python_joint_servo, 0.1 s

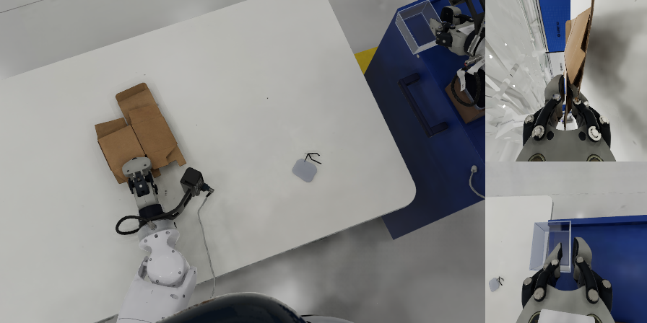R joints -51 -40 90 -48 -42 -30 34, 545 -626 187, 80 3 -60, -2 -100 -8, 19. L joints 50 -93 -34 -36 152 28 -34, 567 40 60, 99 -8 -14, -14 2 -99, 2. Camera 203 -40 1126, 25 -11 -96, -42 -91 0
right.servo_j([-0.886, -0.691, 1.573, -0.835, -0.739, -0.526, 0.590])
right.gripper.move(0.019)
left.servo_j([0.870, -1.629, -0.598, -0.636, 2.656, 0.483, -0.588])
left.gripper.move(0.002)

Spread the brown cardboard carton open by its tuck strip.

right.servo_j([-1.013, -0.652, 1.664, -1.043, -0.654, -0.434, 0.685])
right.gripper.move(0.021)
left.servo_j([0.915, -1.559, -0.580, -0.809, 2.702, 0.461, -0.659])
left.gripper.move(0.000)
